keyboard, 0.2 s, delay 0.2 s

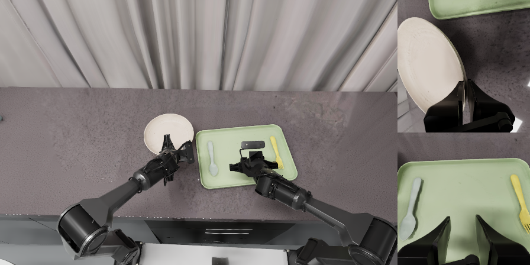R 181 786 417, -4 71 70, 100 -1 7, 33. L -108 801 441, -5 82 57, 9 57 -81, 5. Camera 878, 0 83 56, 100 0 0

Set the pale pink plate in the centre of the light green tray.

R> d22 r1 s4 e1 L> d20 s3 e3 x5
